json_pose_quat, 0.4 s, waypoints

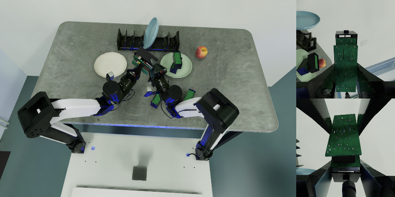R 342 -28 259, 82 49 29, -16 -29 94, 40. L 311 24 266, 87 -48 8, -24 -26 94, 35. Camera -187 -29 920, 47 1 -89, 5 -100 2
{"right": {"position": [0.342, -0.028, 0.259], "rotation": [0.338, 0.334, 0.492, 0.730], "gripper": 0.040}, "left": {"position": [0.311, 0.024, 0.266], "rotation": [0.560, 0.634, 0.237, 0.478], "gripper": 0.035}}

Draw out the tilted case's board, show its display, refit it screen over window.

{"right": {"position": [0.339, -0.018, 0.254], "rotation": [0.319, 0.351, 0.492, 0.730], "gripper": 0.000}, "left": {"position": [0.276, 0.042, 0.302], "rotation": [0.608, 0.589, 0.223, 0.483], "gripper": 0.000}}
